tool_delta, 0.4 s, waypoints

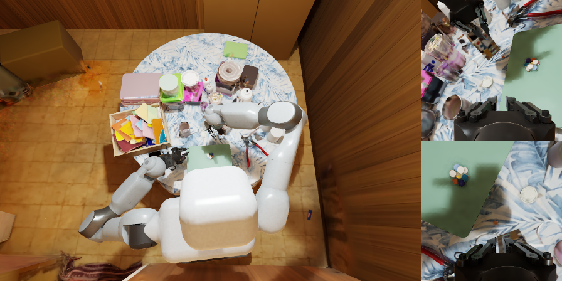R 37 1237 462, 11 99 7, -52 0 85, 15. L -145 1202 345, 45 73 50, 27 42 -86, 18. Camera 1360, -1 95 32, 100 1 0

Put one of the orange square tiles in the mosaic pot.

R510497611500501501500 L500500500500500500499
